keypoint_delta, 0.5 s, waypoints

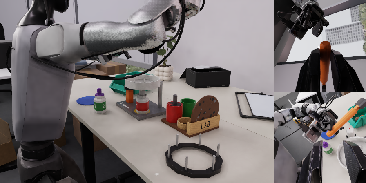R 27 18 719, -55 33 77, 83 35 44, 26. L -14 61 779, 71 -35 -61, 47 88 5, 13. Camera 327, 0 29 96, 100 0 0

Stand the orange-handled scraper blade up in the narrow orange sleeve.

R500500500496498498504502502 L517500518455499458459528454
